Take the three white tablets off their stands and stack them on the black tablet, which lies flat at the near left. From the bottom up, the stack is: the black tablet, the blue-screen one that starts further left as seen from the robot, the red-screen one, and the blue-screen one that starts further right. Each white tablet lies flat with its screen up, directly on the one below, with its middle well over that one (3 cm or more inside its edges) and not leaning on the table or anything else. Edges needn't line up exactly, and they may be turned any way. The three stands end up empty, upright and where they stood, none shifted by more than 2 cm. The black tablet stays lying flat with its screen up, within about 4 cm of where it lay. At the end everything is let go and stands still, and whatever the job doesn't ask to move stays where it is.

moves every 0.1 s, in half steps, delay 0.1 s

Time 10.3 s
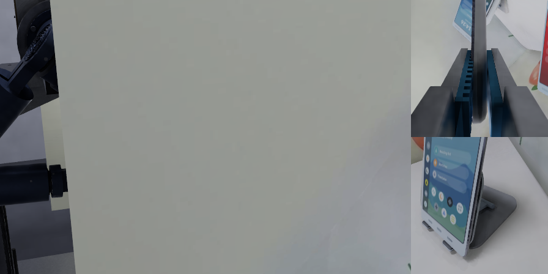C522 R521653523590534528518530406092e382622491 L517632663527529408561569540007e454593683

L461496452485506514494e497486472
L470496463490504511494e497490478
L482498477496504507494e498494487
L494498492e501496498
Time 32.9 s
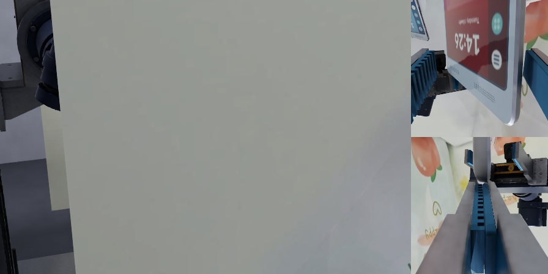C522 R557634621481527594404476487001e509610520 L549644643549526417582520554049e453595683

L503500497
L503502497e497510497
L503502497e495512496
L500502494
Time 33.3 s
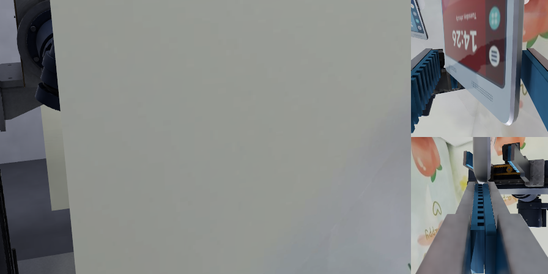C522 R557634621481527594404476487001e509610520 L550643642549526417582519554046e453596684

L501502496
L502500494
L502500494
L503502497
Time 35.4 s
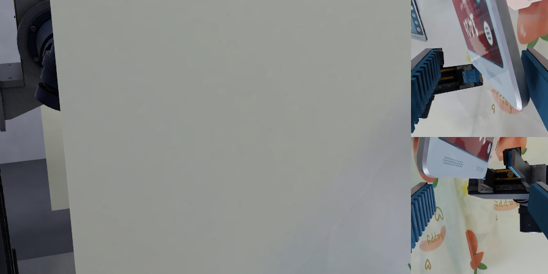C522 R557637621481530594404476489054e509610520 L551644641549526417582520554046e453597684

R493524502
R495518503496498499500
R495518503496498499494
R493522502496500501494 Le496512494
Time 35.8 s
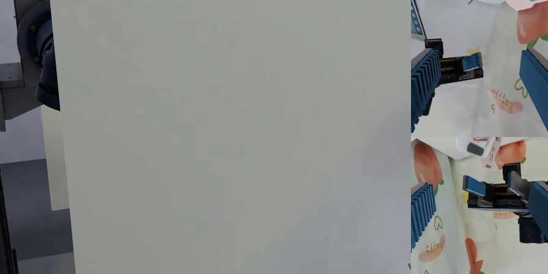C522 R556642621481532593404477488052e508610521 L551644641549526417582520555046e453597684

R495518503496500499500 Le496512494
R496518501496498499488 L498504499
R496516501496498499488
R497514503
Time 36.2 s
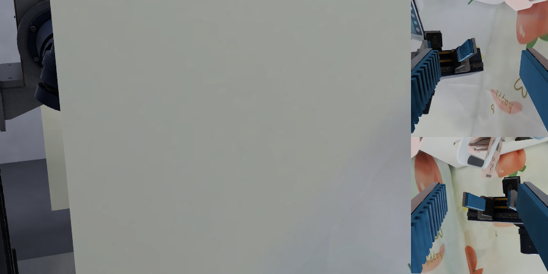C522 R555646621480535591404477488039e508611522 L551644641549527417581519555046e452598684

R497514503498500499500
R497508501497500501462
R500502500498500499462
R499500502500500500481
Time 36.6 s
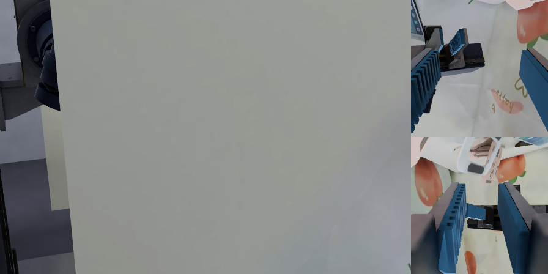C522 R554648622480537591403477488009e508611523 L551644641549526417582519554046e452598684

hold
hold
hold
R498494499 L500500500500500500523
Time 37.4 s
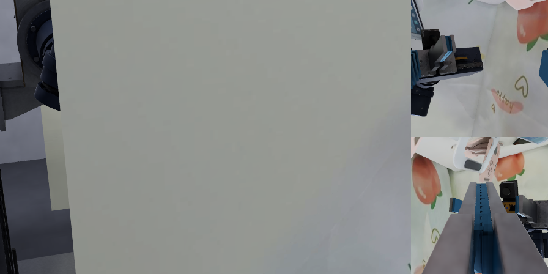C522 R553645622480537591403477488000e507612522 L551644641549526417582519554069e452598684

R498496499
R498496499
R498496499 L500500500500500500523e495512496
R498496499 L500500500500500500523e495512496
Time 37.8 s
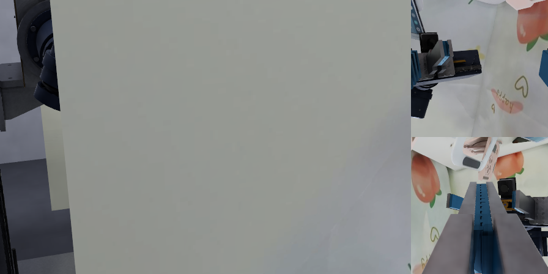C522 R553644622480537591403477488000e507612521 L551644641549526417582519555077e452598684

R498496499 L499502497500500500506
R498496499
R498498499
R498498499
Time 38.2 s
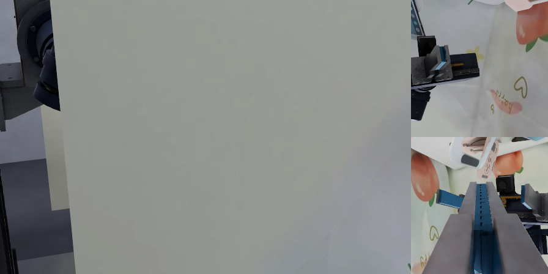C522 R553643622480537591403477488000e507613521 L551644641549527417581520555092e452599684

R498496499
R499496497
R499496497
R498496499
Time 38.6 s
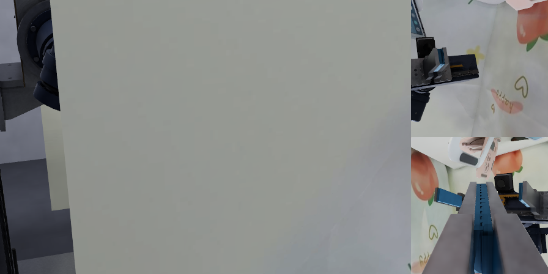C522 R552642622480537591403477488000e507613520 L551644641549526417582519555092e452600684

hold
R498498499
hold
Le496510499
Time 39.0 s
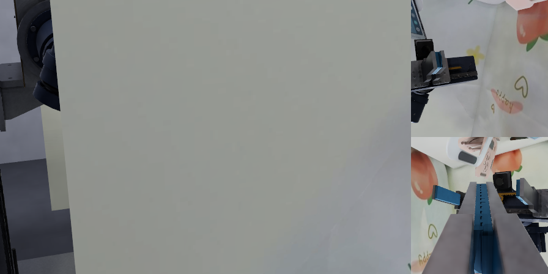C522 R552642622480537591403477488000e506614520 L551644641549526417582519555092e452600684

Le496510499
hold
hold
hold
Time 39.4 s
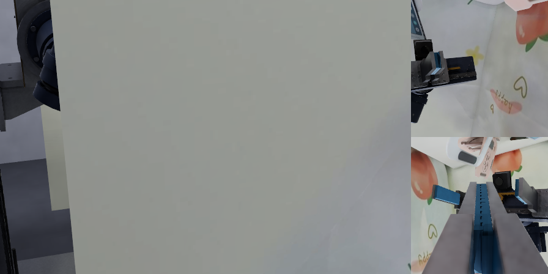C522 R552642622480537591403477488000e506614520 L551644641549527417581520555092e451601684

hold
hold
hold
hold
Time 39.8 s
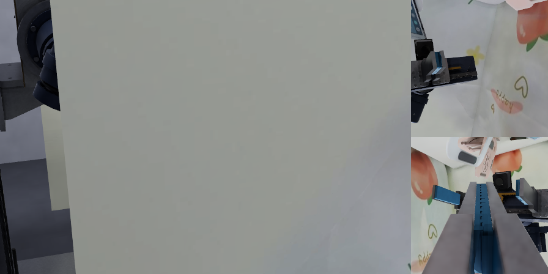C522 R552642622480537591403477488000e506614520 L551644641549526417581519555092e451601684

R493514502494498498500e497504501
R473552504479496493500e489514503
R449592509464494486500e475528505
R429614513456494479500e466538508
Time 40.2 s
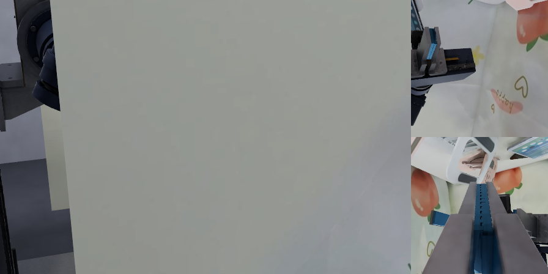C522 R548650622480548585403479489000e505616520 L551644641549526417582519555092e451601684

R417612517457492476500e461542509
R408594523464490474500e458540512
R409568529476492476500e459536510
R419542530486492479500e467530506
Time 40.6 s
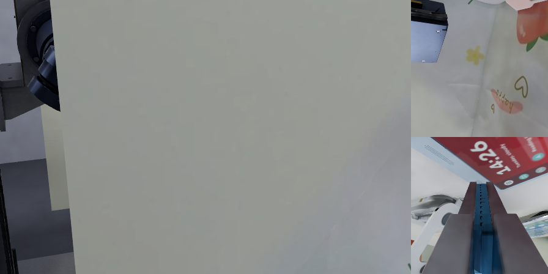C522 R530671626487573567401493488000e497624522 L551644641549526417581519555092e451601684

R447522521494494487500e479516506
R479508506e491506501
hold
hold
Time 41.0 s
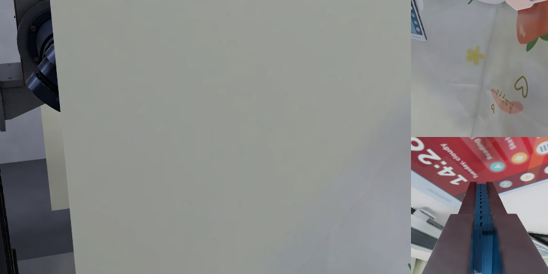C522 R521676630491577563401501485000e493628523 L551644641549526417581519555092e451601684

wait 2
R499512502500500500540
R499522502500500500540
R500518500500500500540
R500516500500500500512
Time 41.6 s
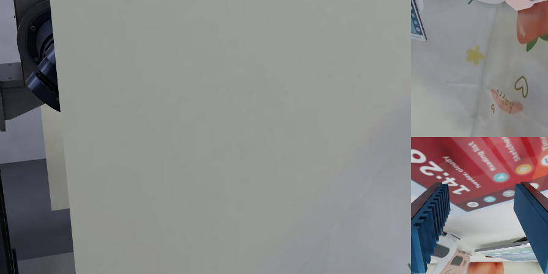C522 R521678630491577563401501485045e492628523 L551644641549526417581519555092e451601684

R500518500
R498518499
R498512499
R500506500
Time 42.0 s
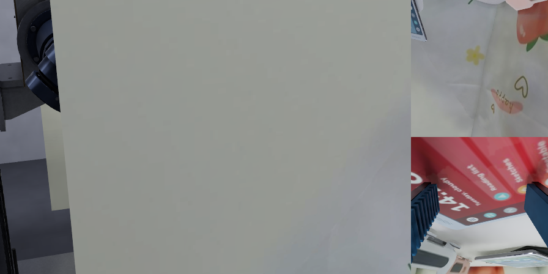C522 R521682630491577563401501486050e491629523 L551644641549526417581519555092e451601684

R500506500
R494504500
R489502501
R487502500
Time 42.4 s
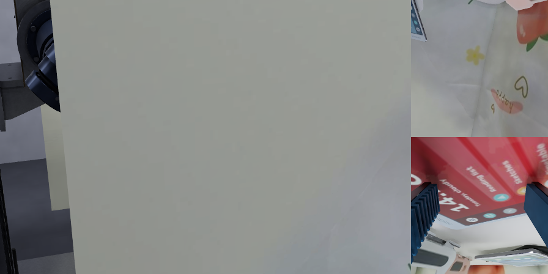C522 R520682631491576564401501486049e490630523 L551644641549526417581519555092e451601684

R490502499
R490502499
R492502499
R494502498
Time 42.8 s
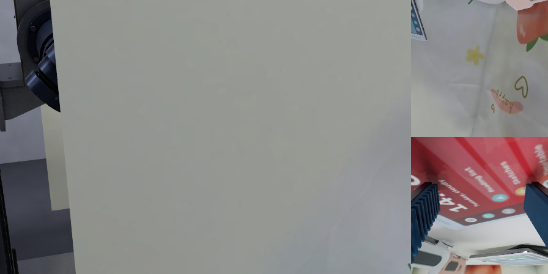C522 R518682631491576564401501485049e489631522 L551644641549526417581519555092e451601684

R494502498
R494502500
R494502500
R494502498
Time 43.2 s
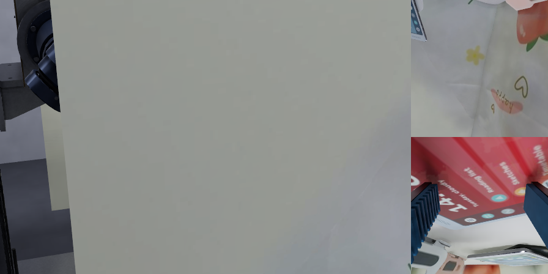C522 R517682631491576564401501485049e489631522 L551644641549526417581519555092e451601684

R494502498
R494502498
R494502500
R494502500
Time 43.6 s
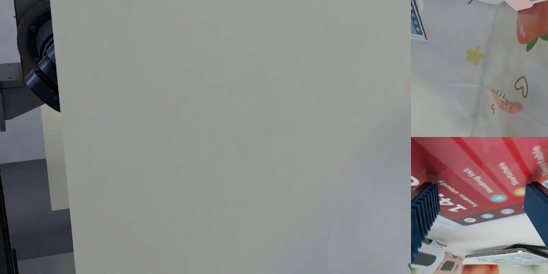C522 R516682631491576564401501485049e488632522 L551644641549526417581519555092e451601684

R494502498
R494502498
R494502500
R494502498
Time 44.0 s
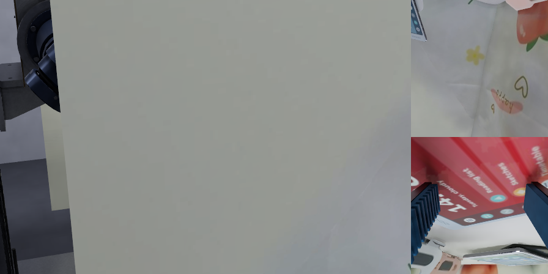C522 R515682631491576564401501486049e488632522 L551644641549526417581519555092e451601684

R494502498
hold
hold
hold
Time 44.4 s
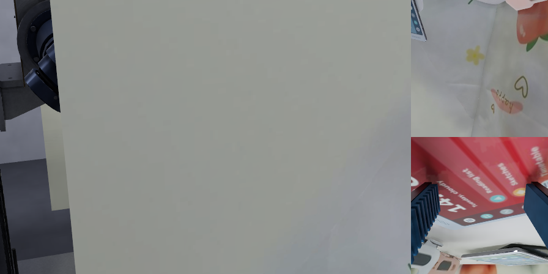C522 R514682631491576564401501485049e487633521 L551644641549526417581519555092e451601684

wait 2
R488502498
R475502498
R471502499
R473502498498502499500
R473502498
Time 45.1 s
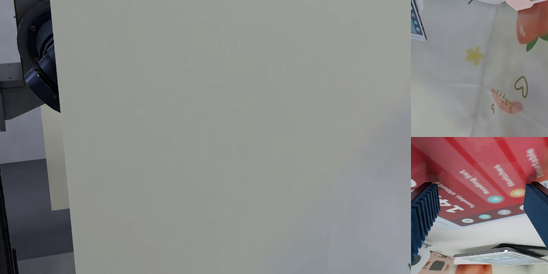C522 R509682631492576564401501486049e485634520 L551644641549526417581519555092e451601684

R473502500
R473502500500502500500
R472502497
R472502497
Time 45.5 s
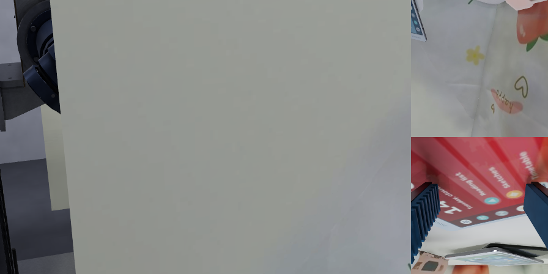C522 R503682631493576564401501488049e481637519 L551644641549526417581519555092e451601684

R473504498500502500500
R471504499
R471502499498502499500
R473502498
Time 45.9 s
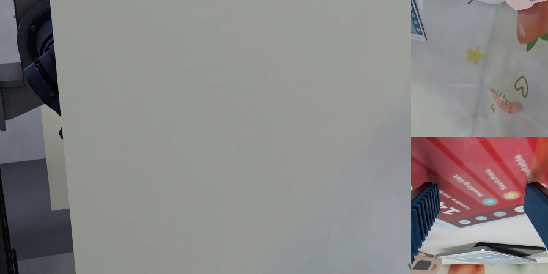C522 R498682631494576564401501490049e478639518 L551644641549526417581519555092e451601684

R472502497
R472502497500502500500
R473502500
R471502499
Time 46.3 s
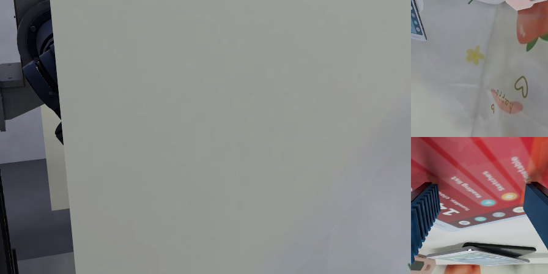C522 R492682631495576564400501491049e474641518 L551644641549526417581519555092e451601684

R471502499500502500500
R473504500
R472504497
R500500500500500500500
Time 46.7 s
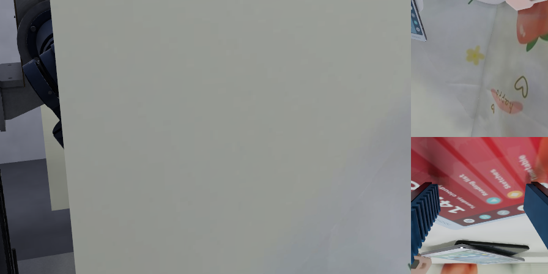C522 R488681631496576564400502492049e472642518 L551644641549526417581519555092e451601684

R500500500500500500500
R503512497
R506504500
R504500499
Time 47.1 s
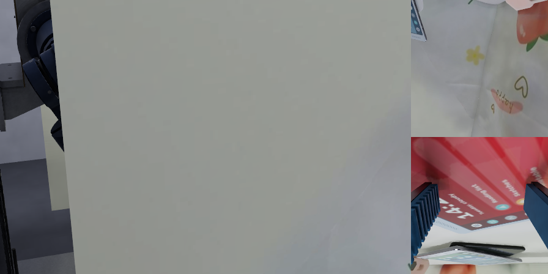C522 R487682631496576564400501493049e470643517 L551644641549526417581519555092e451601684

hold
hold
R488502498
R477504495500502500500
R482504496
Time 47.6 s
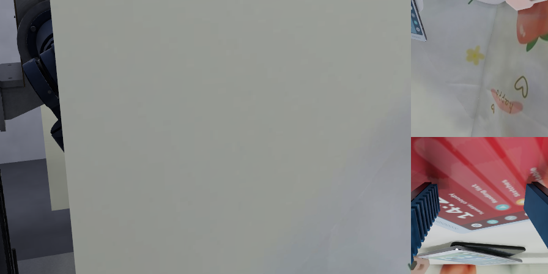C522 R486682631497576565400502493049e469643517 L551644641549526417581519555092e451601684

R482504496500502500500
R476502496
R482502496
R482502496498502499500
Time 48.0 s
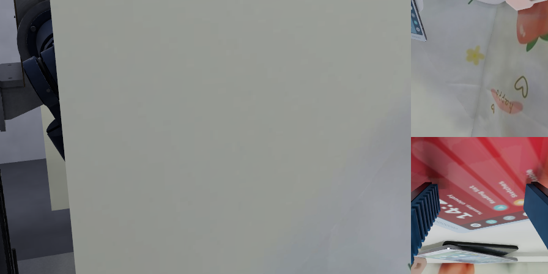C522 R482682630498576565400502495049e466644516 L551644641549526417581519555092e451601684

R500500500500500500500
R500500500500500500500
R497508497
R506502500
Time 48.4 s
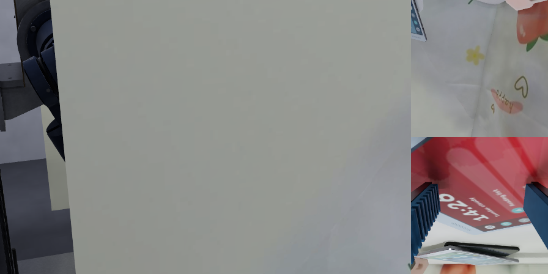C522 R482682630499576565400502496049e466644516 L551644641549526417581519555092e451601684

hold
hold
hold
R495502490
R489506482
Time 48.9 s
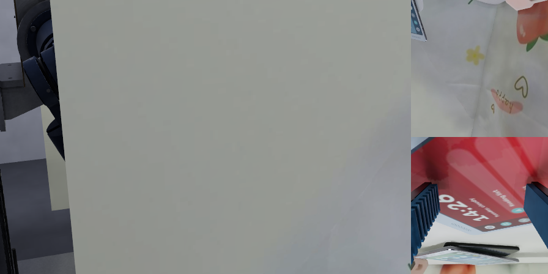C522 R482682630498576565400502495049e466644516 L551644641549526417581519555092e451601684

R486504479
R486502479
R487504477
R487502477
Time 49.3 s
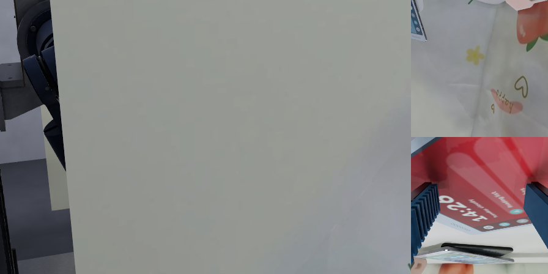C522 R480682626499576565400502496049e463646512 L551644641549526417581519555092e451601684

R486502479
R488502479
R492502487
R493502489
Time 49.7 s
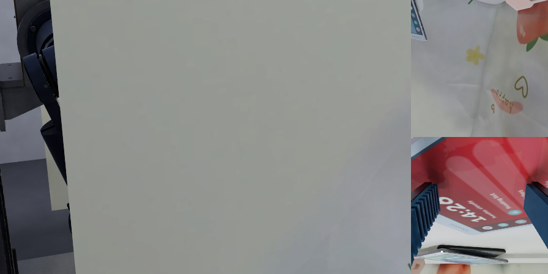C522 R478682622499576565400502496049e461646508 L551644641549526417581519555092e451601684

R490500484
R490502484
R492502487
R492502487
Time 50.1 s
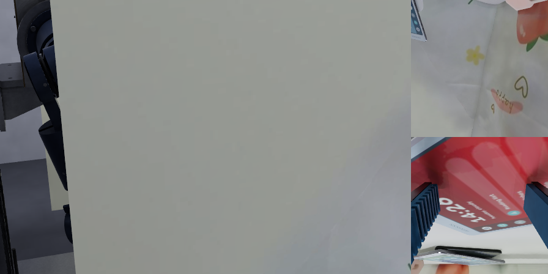C522 R476682619499576565400502496049e460647506 L551644641549526417581519555092e451601684

R493502489
R493502489
R493502489
R494502492
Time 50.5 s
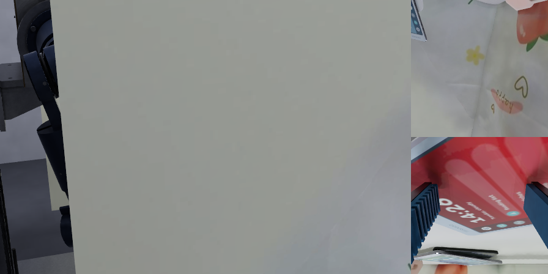C522 R475682617499576565400502496049e458647504 L551644641549526417581519555092e451601684

R494502492
R496502492
R496502492
R496502492
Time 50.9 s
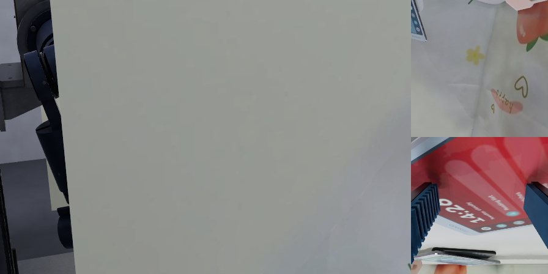C522 R474682615499576565400502496049e457647502 L551644641549526417581519555092e451601684

R497502495
R497502495
R496502494
R497502495
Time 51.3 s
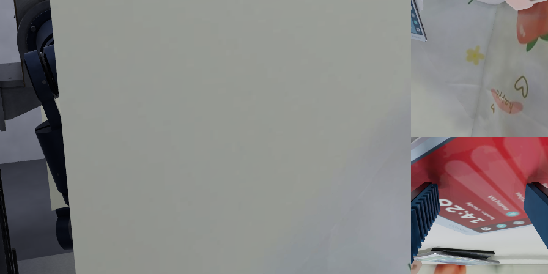C522 R473682614499576565400502496049e457647501 L551644641549526417581519555092e451601684

R497502495
R496502494
R496502494
R497502495
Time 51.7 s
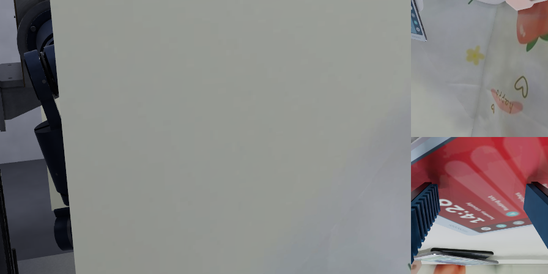C522 R473682613499576565400502496049e456647500 L551644641549526417581519555092e451601684

R497502495
R496502494
R496502492
R497502495
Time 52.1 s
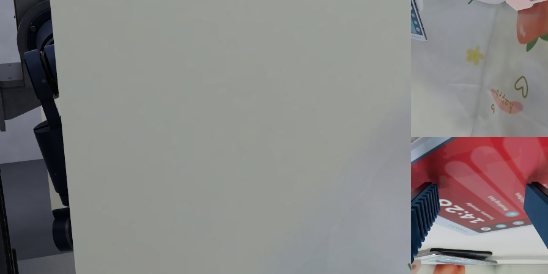C522 R472682613499576565400502496049e456647500 L551644641549526417581519555092e451601684

hold
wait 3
L501498504e501500498
L502492513499498497500e501498498
L504488527497494495500e498498493
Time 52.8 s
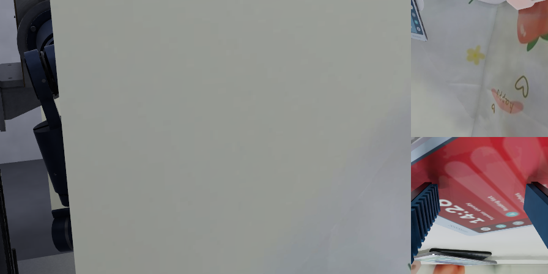C522 R472682612499576565400502496049e455647499 L551644641549526417581519555092e451601683

L504486541497490495500e499496491
L502484553497488497500e499494489
L497486562495488496500e501494492
L488494570495486496500e501492492
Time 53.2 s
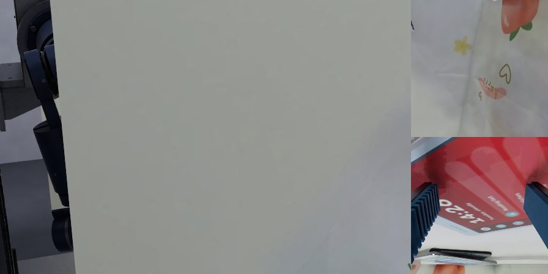C522 R472682612499576565400502496049e455647499 L551642651556522420578519560092e451600681

L478502573494482498500e499490483
L466510573493480502500e500488481
L451520566492480506500e500486481
L438530556489482507500e501486484
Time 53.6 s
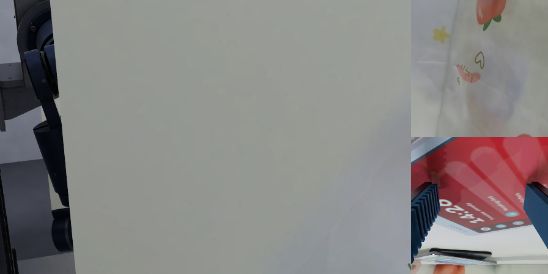C522 R472682612499576565400502496049e455647499 L545643668567519428569522570092e451598678

L424536540488482511500e501484484
L410540525485482514500e502480480
L400540503482484517500e502480482
L396536485479486520500e502478482
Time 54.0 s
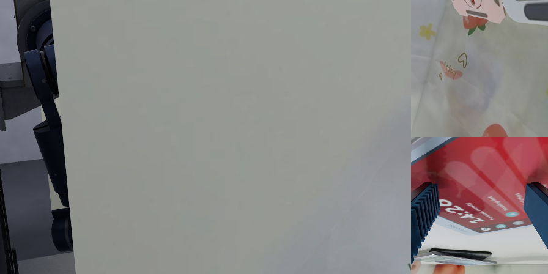C522 R472682612499576565400502496049e455647499 L527652675575519436556535575092e451594674

L392528465477490520500e503478484
L392516450477490520500e502478486
L397504441475492519500e502478486
L405494436473494519500e502482488
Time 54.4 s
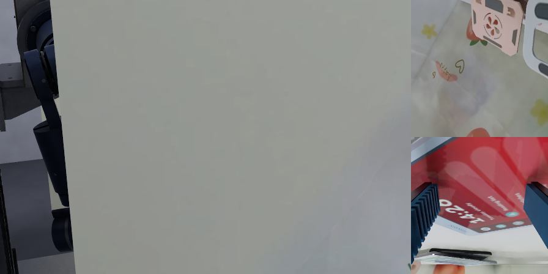C522 R472682612499576565400502496049e455647499 L503657667577520439543555572092e451590671

L414484434474494517500e503482490
L426476436476496515500e502482492
L440474445479496512500e502484492
L454474454482496509500e502488494
